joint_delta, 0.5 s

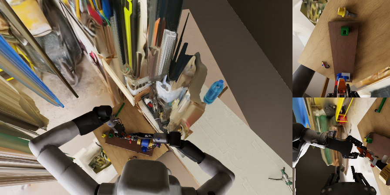R joints 27 41 -48 -120 139 27 -32, 310 101 205, 10 94 -33, 4 -33 -94, 28. L joints -103 54 121 -100 139 -18 64, 337 167 111, -22 -39 -90, 97 -22 -14, 24. Camera 37 12 1202, 47 2 -88, 5 -100 1

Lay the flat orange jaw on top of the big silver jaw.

R500500500500500500500499 L470480537492477500478476
